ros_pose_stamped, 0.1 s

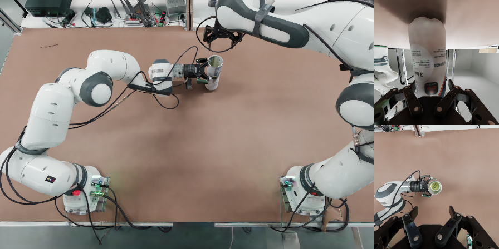R 512 -122 356, 0 0 -100, 1 -100 0, 86. L 557 -130 141, 1 -100 5, 100 1 -1, 86. Camera -100 7 1037, 36 2 -93, 0 -100 -2
right_pose: {position: {x: 0.5117, y: -0.1219, z: 0.3561}, orientation: {x: -1.000, y: -0.005, z: 0.001, w: 0.000}}
right_gripper: {position: 0.0858}
left_pose: {position: {x: 0.5567, y: -0.1298, z: 0.1410}, orientation: {x: 0.481, y: 0.491, z: -0.513, w: 0.514}}
left_gripper: {position: 0.0857}

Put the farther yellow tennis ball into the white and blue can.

right_pose: {position: {x: 0.5134, y: -0.1209, z: 0.3549}, orientation: {x: -1.000, y: -0.007, z: 0.002, w: 0.000}}
left_pose: {position: {x: 0.5543, y: -0.1286, z: 0.1432}, orientation: {x: 0.481, y: 0.492, z: -0.514, w: 0.512}}
